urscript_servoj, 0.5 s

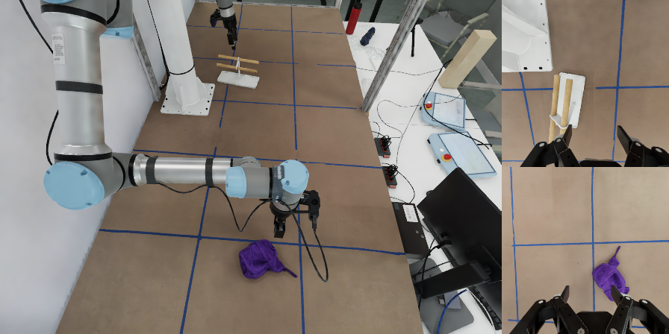R joints 88 -90 93 -90 138 4, 489 -785 194, -2 7 -100, -3 -100 -7, 87. L joints -12 -90 -139 -88 -87 100, 236 285 172, 18 2 -98, 3 100 3, 87. Camera 415 -1135 1004, -3 57 -82, 100 7 1
servoj([1.5376, -1.5782, 1.6196, -1.5790, 2.4016, 0.0769]) # right
rq_move(2) # right
servoj([-0.2041, -1.5765, -2.4346, -1.5286, -1.5263, 1.7388]) # left
rq_move(1) # left

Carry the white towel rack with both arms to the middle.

servoj([-0.1080, -1.5721, -2.4891, -1.5314, -1.4700, 1.8625]) # left
